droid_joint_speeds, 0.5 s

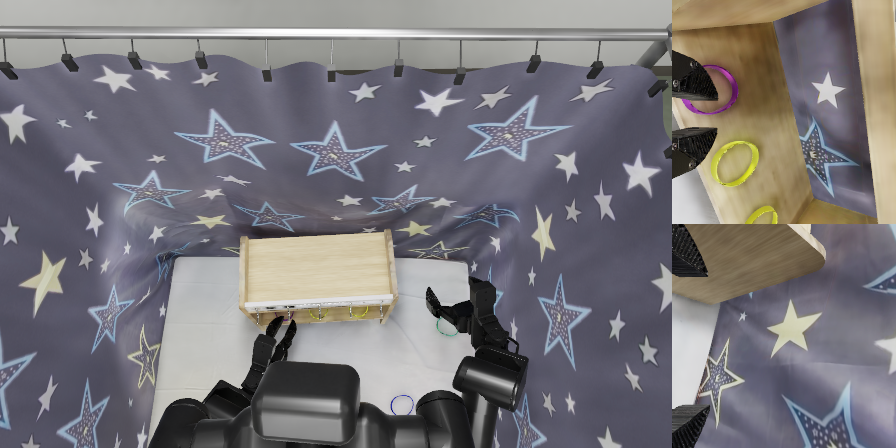R joints 23 -11 -31 -153 1 73 46, 362 -339 336, 77 21 -61, 24 -97 -3, 105. L joints 41 20 -18 -130 4 24 8, 292 99 169, 78 -29 -55, -34 -94 0, 25. Camera 65 -43 1498, 37 -1 -93, -2 -100 0

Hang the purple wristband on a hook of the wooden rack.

[0.00, 0.00, 0.00, 0.00, 0.00, 0.00, 0.00, 0.00, -0.20, -0.05, -0.10, 0.63, -0.02, -0.67, 0.02, 0.78]
